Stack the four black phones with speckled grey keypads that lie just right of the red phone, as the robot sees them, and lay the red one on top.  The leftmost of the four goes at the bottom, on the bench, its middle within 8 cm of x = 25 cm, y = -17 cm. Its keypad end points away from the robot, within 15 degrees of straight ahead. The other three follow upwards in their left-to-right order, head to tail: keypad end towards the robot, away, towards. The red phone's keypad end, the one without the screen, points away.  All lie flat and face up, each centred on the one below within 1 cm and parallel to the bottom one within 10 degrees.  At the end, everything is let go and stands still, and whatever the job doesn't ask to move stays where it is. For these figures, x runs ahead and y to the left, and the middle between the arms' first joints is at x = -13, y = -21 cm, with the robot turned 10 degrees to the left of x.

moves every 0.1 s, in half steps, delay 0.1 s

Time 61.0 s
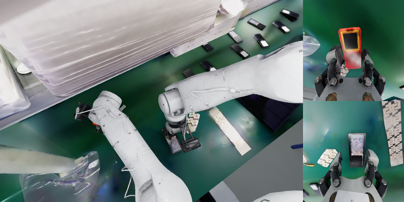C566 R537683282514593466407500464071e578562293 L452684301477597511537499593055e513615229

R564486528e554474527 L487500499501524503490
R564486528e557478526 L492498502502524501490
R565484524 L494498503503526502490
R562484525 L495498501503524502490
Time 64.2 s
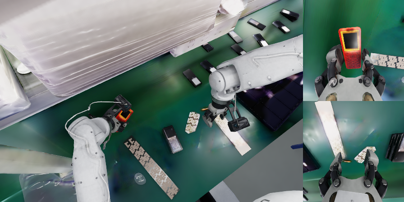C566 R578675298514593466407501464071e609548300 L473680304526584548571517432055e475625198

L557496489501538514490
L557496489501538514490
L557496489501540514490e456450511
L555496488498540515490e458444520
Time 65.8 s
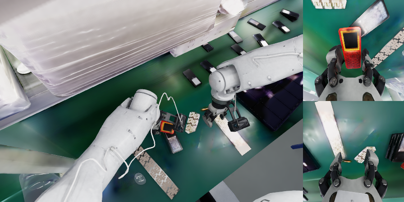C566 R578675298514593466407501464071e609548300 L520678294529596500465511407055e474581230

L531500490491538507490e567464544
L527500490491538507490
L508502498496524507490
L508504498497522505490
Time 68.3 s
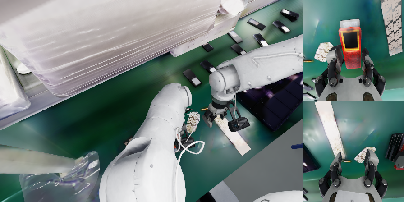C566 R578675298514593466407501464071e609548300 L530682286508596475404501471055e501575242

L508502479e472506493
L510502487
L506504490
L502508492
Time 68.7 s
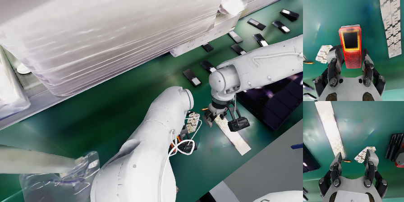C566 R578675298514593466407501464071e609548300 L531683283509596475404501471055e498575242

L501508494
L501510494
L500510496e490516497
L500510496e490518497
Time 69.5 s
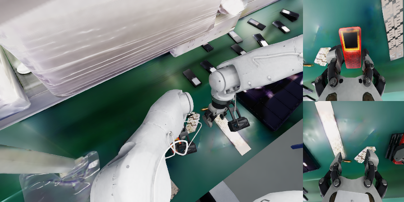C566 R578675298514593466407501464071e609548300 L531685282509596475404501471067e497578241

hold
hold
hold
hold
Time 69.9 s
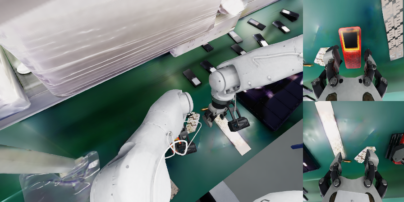C566 R578675298514593466407501464071e609548300 L531685282509596474404501471070e496577241

L500480500
L500460500
L476454493
L455458483
L439466478
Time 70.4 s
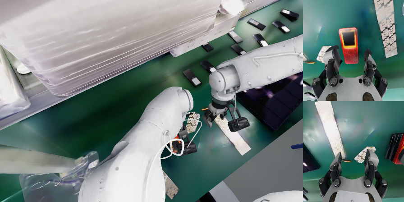C566 R578675298514593466407501464071e609548300 L526678280509596474404501471070e491572240

L448472479
L456478481
L470488487
L476488490
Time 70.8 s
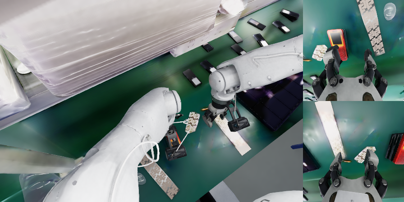C566 R578675298514593466407501464071e609548300 L518673276509596474404501471070e483566236

L476488490
L475488492
L482490492
L485492494
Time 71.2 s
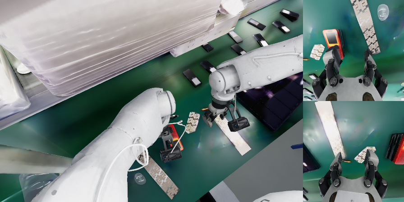C566 R578675298514593466407501464071e609548300 L514671275509596474404501471070e480563234

L487492495
L487494495
L490494494
L490494494
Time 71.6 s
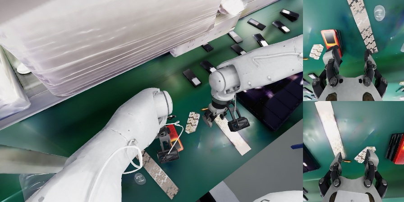C566 R578675298514593466407501464071e609548300 L511670274509596474404501471070e479562233

L491494495
L495498497
hold
hold
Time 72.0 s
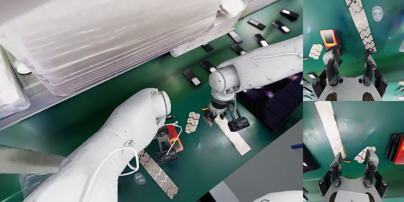C566 R578675298514593466407501464071e609548300 L510669274509596474404501471070e478561233

hold
hold
hold
hold
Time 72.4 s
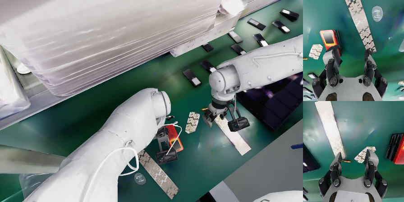C566 R578675298514593466407501464071e609548300 L510669274509596474404501471070e478561233

hold
hold
hold
hold
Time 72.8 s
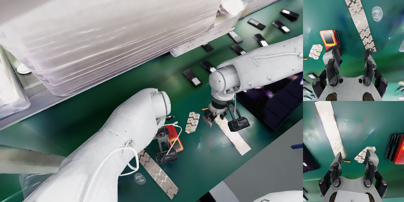C566 R578675298514593466407501464071e609548300 L510669273509596474404501471070e478561233

hold
hold
hold
hold
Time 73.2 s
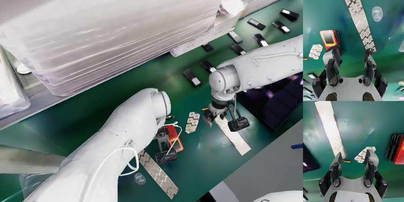C566 R578675298514593466407501464071e609548300 L510669273509596474404501471070e478561233

done
